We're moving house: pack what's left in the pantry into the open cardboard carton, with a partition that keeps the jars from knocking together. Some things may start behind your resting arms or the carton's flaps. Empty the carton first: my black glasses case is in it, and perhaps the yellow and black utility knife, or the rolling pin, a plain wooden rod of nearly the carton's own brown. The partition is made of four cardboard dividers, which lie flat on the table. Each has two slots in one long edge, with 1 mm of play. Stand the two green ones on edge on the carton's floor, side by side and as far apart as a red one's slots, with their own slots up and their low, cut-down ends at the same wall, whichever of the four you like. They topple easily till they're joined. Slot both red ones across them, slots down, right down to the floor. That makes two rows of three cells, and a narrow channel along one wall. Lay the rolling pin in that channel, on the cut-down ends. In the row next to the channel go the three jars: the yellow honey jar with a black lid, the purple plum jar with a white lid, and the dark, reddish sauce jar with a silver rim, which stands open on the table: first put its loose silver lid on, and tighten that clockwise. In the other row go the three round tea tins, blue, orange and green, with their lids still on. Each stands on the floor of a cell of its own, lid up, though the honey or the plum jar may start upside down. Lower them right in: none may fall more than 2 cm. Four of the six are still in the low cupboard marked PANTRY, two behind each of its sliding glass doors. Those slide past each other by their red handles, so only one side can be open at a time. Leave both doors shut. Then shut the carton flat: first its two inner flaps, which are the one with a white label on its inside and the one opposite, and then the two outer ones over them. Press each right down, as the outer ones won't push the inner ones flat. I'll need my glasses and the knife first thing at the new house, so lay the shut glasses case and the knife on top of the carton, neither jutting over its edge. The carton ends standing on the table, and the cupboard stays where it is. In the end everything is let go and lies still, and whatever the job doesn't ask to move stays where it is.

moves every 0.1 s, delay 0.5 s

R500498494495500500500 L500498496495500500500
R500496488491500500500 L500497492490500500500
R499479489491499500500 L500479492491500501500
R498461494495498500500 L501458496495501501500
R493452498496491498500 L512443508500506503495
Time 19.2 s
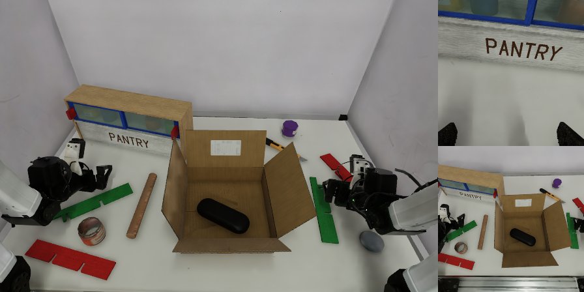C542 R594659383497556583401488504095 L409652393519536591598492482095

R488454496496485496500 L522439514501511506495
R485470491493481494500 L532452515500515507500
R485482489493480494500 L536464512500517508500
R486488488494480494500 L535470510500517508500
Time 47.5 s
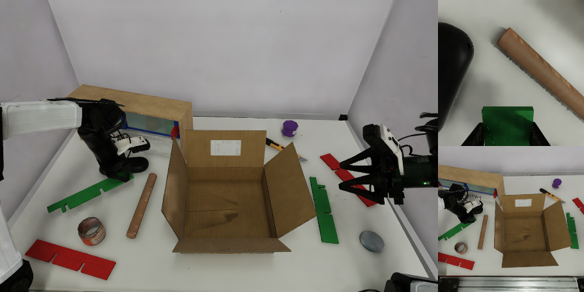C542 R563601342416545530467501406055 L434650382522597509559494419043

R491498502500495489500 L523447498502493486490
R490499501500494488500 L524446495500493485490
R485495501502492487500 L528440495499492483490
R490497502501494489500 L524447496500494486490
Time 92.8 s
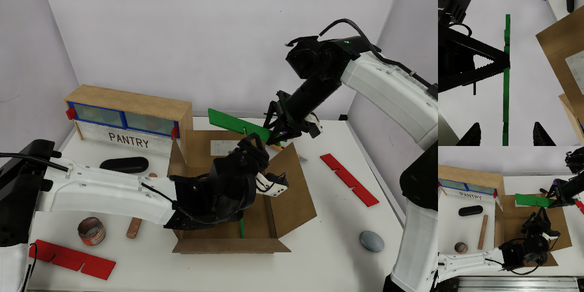C542 R531606377449586508488484598043 L519600365528506596451587509050

L503499508
L503499508
L502499508500500500500
L503498507
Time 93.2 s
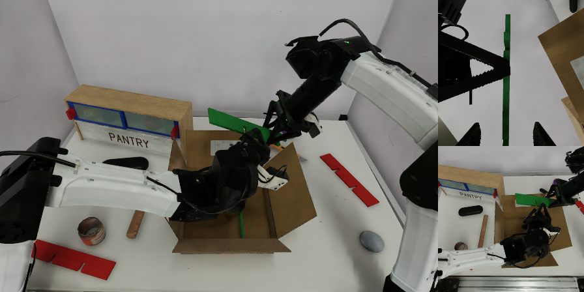C542 R531606377449586509488483598043 L520600369529506596451587509050

L502498504
L502499501
hold
hold
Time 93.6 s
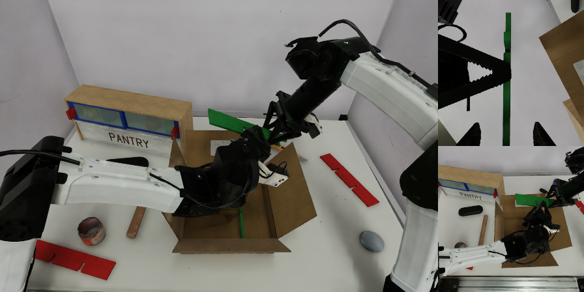C542 R531606377449586508488484598043 L521601372529506596451587509050

hold
hold
hold
hold
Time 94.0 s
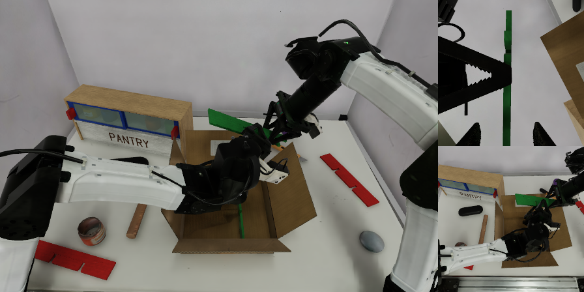C542 R531606377449586508488484598043 L521600373529506596451587509050

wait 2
L500500499500500500460
L500500499500500500460
L500500499500500500464
L500500499500500500489
L501499499500500499495
L500499499500500499495
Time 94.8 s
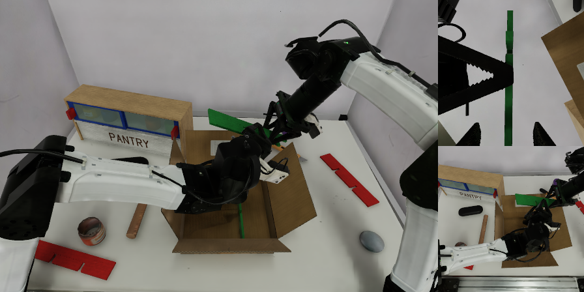C542 R531606377449586508488484598043 L521600373529506596451587509043

L501499499500500499495
hold
hold
hold
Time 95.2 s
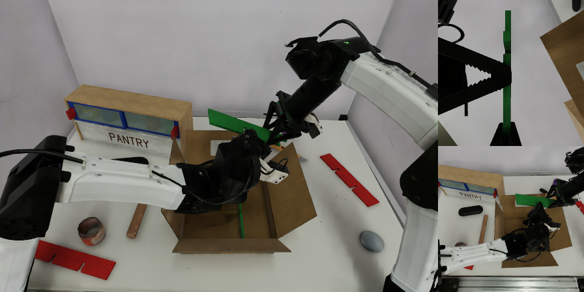C542 R531606377449586508488484598043 L521600373528506596450586509005

hold
hold
R500500500500500500522
R500500500500500500522
R500500500500500500517
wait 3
R508491494498499499500
R516483487495498498500
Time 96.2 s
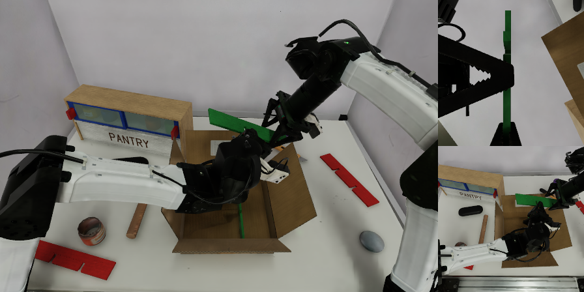C542 R532606377449586508488484598063 L521600373528506596451587509005

R521471489497498499500 L501504500496501494495
R522464493500496500500 L503506500491502487495
R520467502505493502500 L505508501487503482495
R516473508510489503500 L506507501484503479495
R513480508513485503500 L505506501483502477495
R512482507516482503500 L503507502482501477495
R512484504518479502500 L500509503480500478495
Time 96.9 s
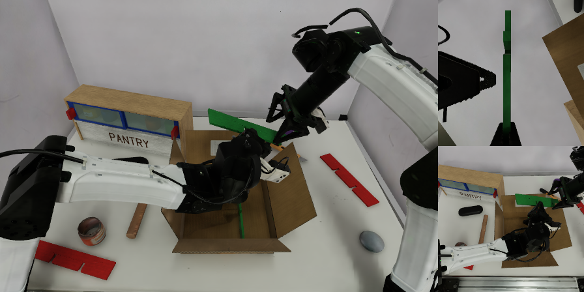C542 R534599375449586509488482598063 L522600373529506596453588508005

R513482501519478502500 L498510504480499479495
R513481497521477502500 L496509505479498479495
R514480494522476502500 L494509504479497479495
R513482490522476502500 L493509503478496480495
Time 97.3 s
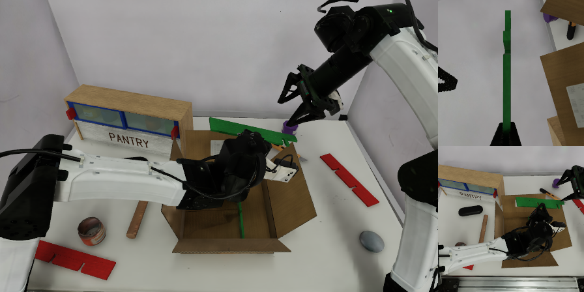C542 R540589378445582516480469593063 L525602372535514593474597495005

R513485491522475502500 L493509502478495480495
R511490492522476501500 L491507501477493480495
R510492494523476501500 L490507500477492480495
R509494493523476501500 L488508500477491482495
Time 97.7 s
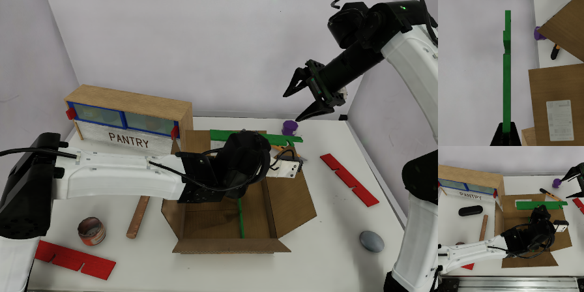C542 R544586379442579518464455582063 L526606371539524589493597477005

R509493493524476501500 L487509499477491482495
R509493493525476501500 L486508499477489483495
R509494493525476501500 L485508498477488483495
R508495492525476501500 L484505498478487484495
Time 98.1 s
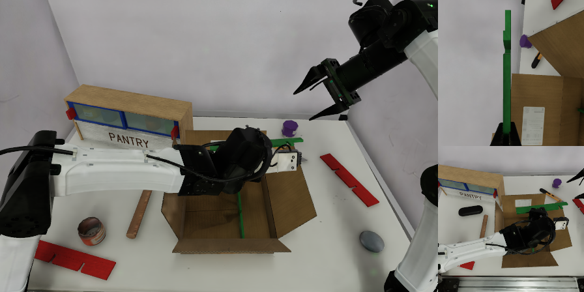C542 R549583375438576519449443564063 L526609371540535584512589457005

R508496492525477501500 L483506497478486484495
R507497491525477501500 L481507497478485486495
R506498491526477501500 L481506497478485486495
R506498491526478502500 L480505496478484486495
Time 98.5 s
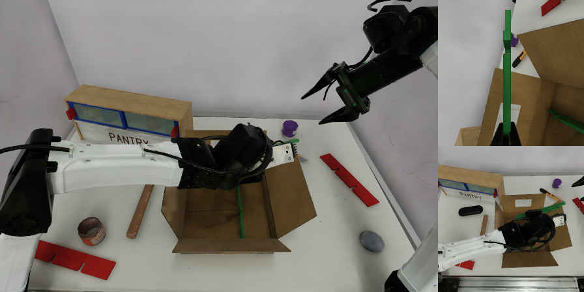C542 R552583372435573519439434545063 L525613369540545580527577442005

R505499491526478502500 L479506496478483487495
R505499491527479502500 L477506495478482488495
R504500491527479501500 L477503495479481489495
R504501490527479501500 L476504495480480489495
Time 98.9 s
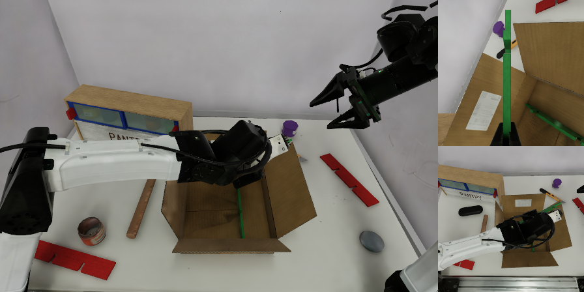C542 R556584367431570520432429516063 L522616367538557573546556431005

R504501491528479501500 L475504495480479490495
R504502491528480501500 L473507495481478491495
R503503491528480501500 L472505496481477492495
R503503490528480501500 L472505497482476493495
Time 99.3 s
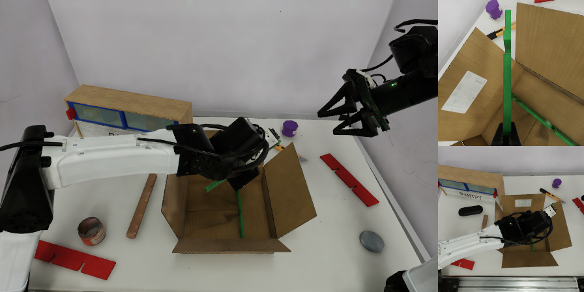C542 R559586362428566521431428490063 L518620365535567565562535430005

R502503490528481501500 L471505497483476494495
R502504490528481501500 L471509498484476495495
R501505490528482501500 L469514498485476497495
R501505490529482501500 L470517499486478499495
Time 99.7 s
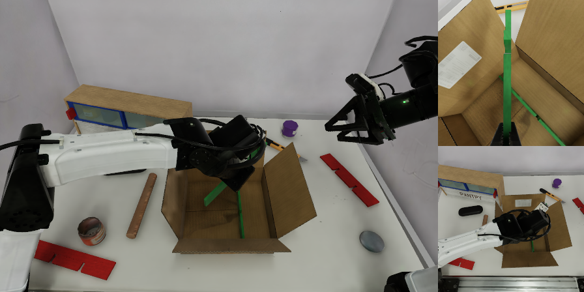C542 R561588358426563523433433467063 L514623363531575559575519437005

R501506491529483501500 L471519500488479500495
R501506491529483501500 L473525501490482502495
R500506491529484501500 L474531502491485503495
R500507491529484501500 L477537502493490505495
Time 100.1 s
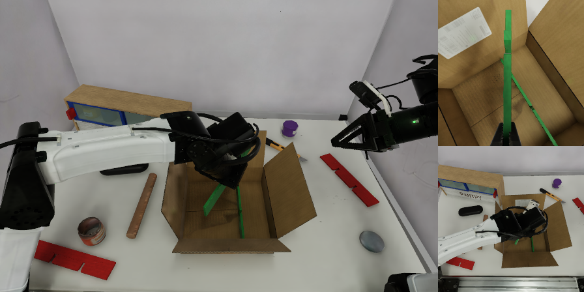C542 R563591353423559525439445443063 L509625362525582552588504452005

R499507491528485501500 L481536502495493505495
R498502495522488502500 L487526503498496504495
R498501497519490502500 L490522503499498504495
R498500498517491502500 L489520502499499504495
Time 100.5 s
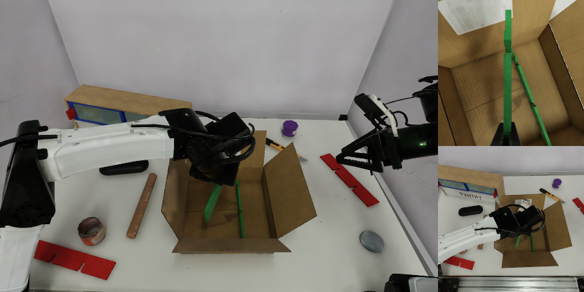C542 R564596348421554528448464422063 L504629362519586547596495471005

R499502498515493503500 L487521502499499505495
R499501498512494503500 L486521501499499506495
R499500499510495503500 L488515502499499505495
R499501499508496504500 L489511502499499504495
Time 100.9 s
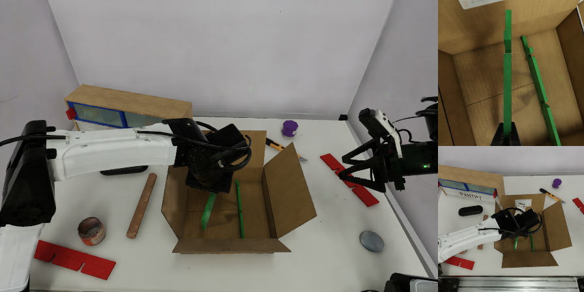C542 R564599345419551530456481412063 L502635362515588545597496476005

R499503498506496504500 L489510502499499504495
R499503498505497504500 L489510502499499505495
R499499499504497504500 L488511502499499505495
R498497501503498504500 L488511502499499505495
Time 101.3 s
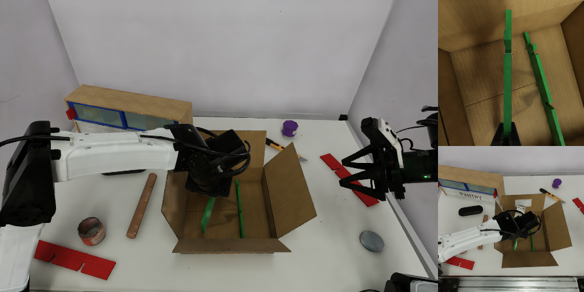C542 R565601343418548531460492409063 L501639362514589544597497476005

R499496502502498505500 L488510502499499505495
R498496502501498505500 L491506502500500504495
R498496502501498505500 L495502502
R498497502500498505500 L497501500
